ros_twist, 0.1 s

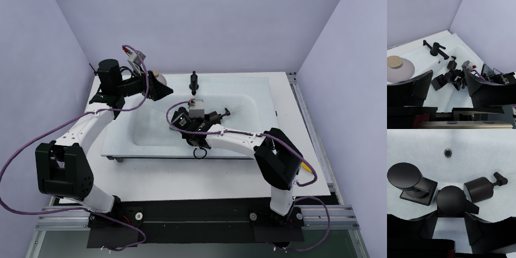R 346 -3 80, 78 -4 -63, 0 -100 7, 63. L 419 118 277, 53 -84 -13, -72 -53 45, 87. Camera -112 12 854, 51 0 -86, 0 -100 0

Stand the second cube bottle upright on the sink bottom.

right_twist: {linear: {x: -0.002, y: 0.006, z: -0.001}, angular: {x: 0.00, y: 0.00, z: 0.00}}
right_gripper: {position: 0.050}
left_twist: {linear: {x: 0.000, y: 0.000, z: 0.000}, angular: {x: 0.00, y: 0.00, z: 0.00}}
left_gripper: {position: 0.087}
